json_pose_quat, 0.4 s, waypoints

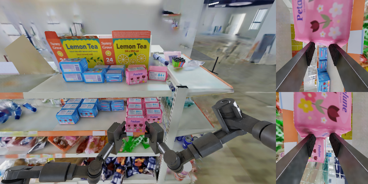R 584 -57 110, 91 38 -19, 21 -1 98, 31. L 585 93 110, 93 -32 -19, -21 -2 -98, 31. Base. Head 0 33. Camera 55 0 732, 84 0 -55, 0 -100 0
{"right": {"position": [0.584, -0.057, 0.110], "rotation": [0.329, 0.454, 0.623, 0.546], "gripper": 0.031}, "left": {"position": [0.585, 0.093, 0.110], "rotation": [0.345, -0.473, 0.611, -0.533], "gripper": 0.031}, "base": [0.000, 0.000, 0.000], "head": [0.000, 0.576]}

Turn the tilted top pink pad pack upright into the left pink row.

{"right": {"position": [0.618, -0.057, 0.086], "rotation": [0.428, 0.345, 0.556, 0.624], "gripper": 0.030}, "left": {"position": [0.617, 0.094, 0.086], "rotation": [0.457, -0.374, 0.539, -0.601], "gripper": 0.030}}
